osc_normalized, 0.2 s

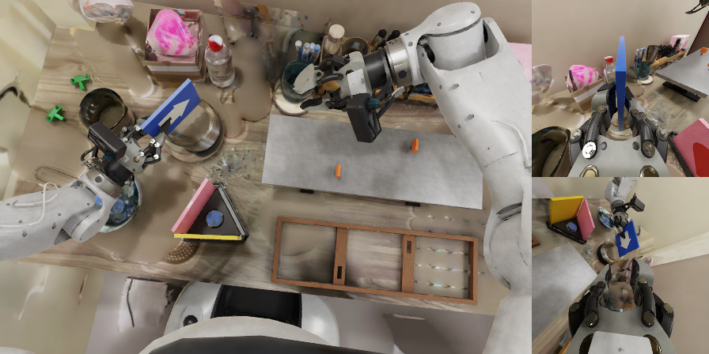R 477 9 306, -37 86 -35, 50 50 70, 34. L 421 274 178, 85 -52 3, -52 -85 -7, 9. Camera 223 24 913, 17 3 -99, 18 -98 0

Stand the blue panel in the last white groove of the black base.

[-0.001, -0.001, 0.004, 0.001, -0.004, 0.002, 0.41, 0.007, -0.239, 0.124, 0.110, -0.328, -0.166, 1.00]
